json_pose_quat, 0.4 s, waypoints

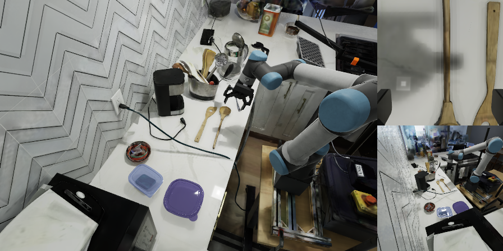R 407 -119 198, 19 23 -96, 98 6 20, 85. Camera 314 770 1093, 23 -59 -78, -93 -37 1
{"arm": {"position": [0.407, -0.119, 0.198], "rotation": [0.009, -0.671, -0.726, -0.149], "gripper": 0.085}}

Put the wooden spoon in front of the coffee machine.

{"done": true}
